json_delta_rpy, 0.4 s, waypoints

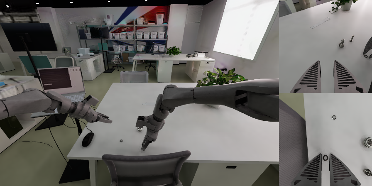R 508 5 28, 5 29 -96, 98 -18 0, 24. L 622 235 139, 47 -53 -70, -75 -66 0, 43. Base. Camera 43 25 630, 89 0 -45, 0 -100 0

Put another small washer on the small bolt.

{"right": {"position": {"x": -1.8, "y": 2.1, "z": -8.1}, "rotation": {"roll": -0.2, "pitch": -0.2, "yaw": -0.6}}, "left": {"position": {"x": 0.2, "y": -0.3, "z": 0.3}, "grip": 0.36}, "base": {"forward": -0.1, "left": 0.0, "turn_left": 0.1}}
